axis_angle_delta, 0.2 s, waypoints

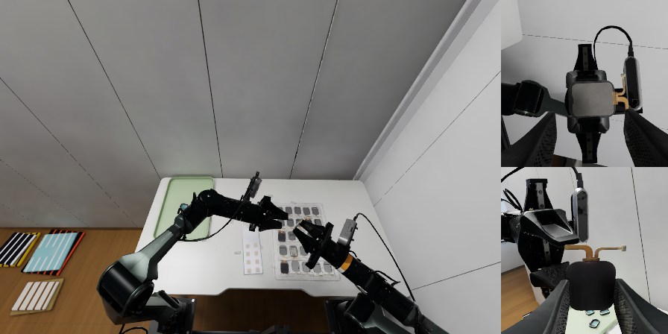R 182 -100 405, 61 78 14, 79 -58 -21, 33. L 198 -46 416, -12 -97 -22, 7 -23 97, 48. Camera -78 52 977, 65 0 -76, 1 -100 1

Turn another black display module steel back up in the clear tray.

right gripper: 2.6
left gripper: 4.8
